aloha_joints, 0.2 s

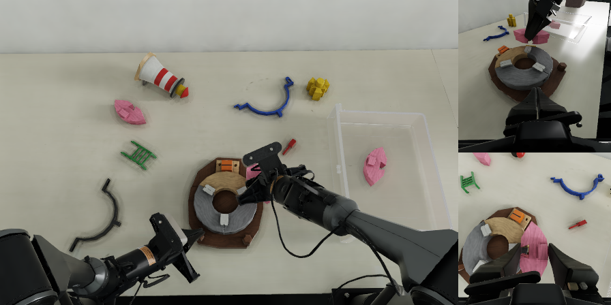R joints 43 91 -42 -27 16 40, 284 -87 83, 46 23 -85, 43 -90 -1, 50. L joints -55 97 -5 -1 -54 0, 166 59 52, 47 -67 -57, -82 -58 1, 0. Camera 9 -10 834, 42 -1 -91, -1 -100 0
[-0.956, 1.701, -0.089, -0.011, -0.941, 0.002, 0.00, 0.743, 1.585, -0.733, -0.466, 0.275, 0.694, 0.50]

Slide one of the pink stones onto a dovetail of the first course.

[-0.961, 1.703, -0.088, -0.014, -0.909, 0.009, 0.00, 0.747, 1.598, -0.736, -0.489, 0.272, 0.723, 0.39]
